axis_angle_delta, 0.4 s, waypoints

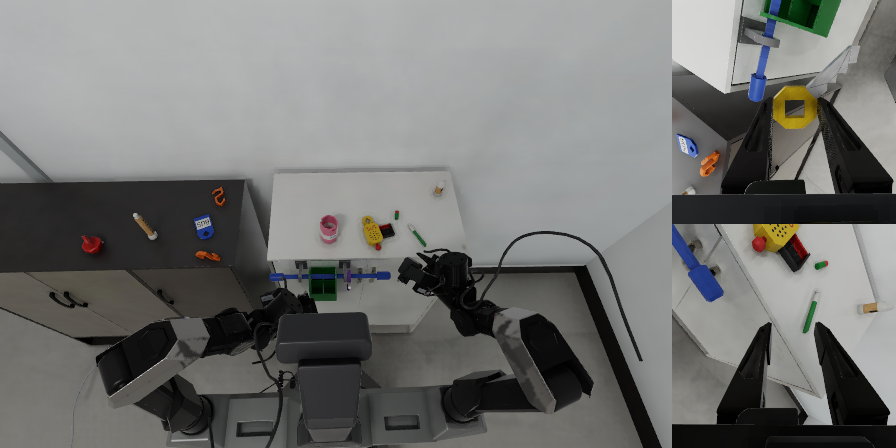R 313 -237 103, 78 26 -57, 62 -49 61, 36. L 230 102 67, 61 -20 -77, -78 -26 -56, 33. Camera -81 -7 958, 52 -3 -86, -4 -100 1

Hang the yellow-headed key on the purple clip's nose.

right position: 0.0 0.0 0.0; gripper: 3.7
left position: 0.6 -6.9 -5.0; rotation: 0.72 -0.28 -0.64 26.2; gripper: 0.0
